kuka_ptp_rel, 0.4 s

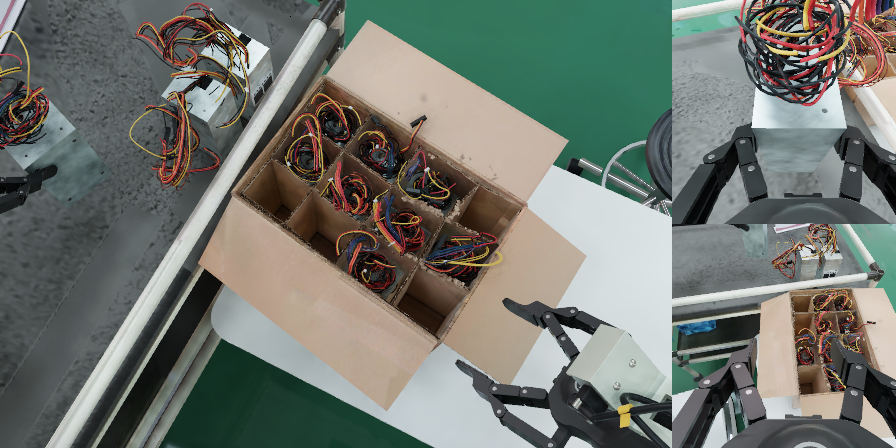R joints 152 -34 -95 62 -35 -95 42, 388 -107 415, 24 78 -58, 96 -30 1, 70. L joints -115 -8 82 -55 46 77 -22, 429 499 220, 76 -33 -57, -40 -92 0, 63. Camera 249 -9 1070, 27 11 -96, 38 -92 0

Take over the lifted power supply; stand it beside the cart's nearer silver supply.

R: GRIP(70.1)
L: PTP_REL {A1 6.71, A2 9.24, A3 9.35, A4 2.95, A5 -10.61, A6 -16.97, A7 2.87}
L: GRIP(21.8)
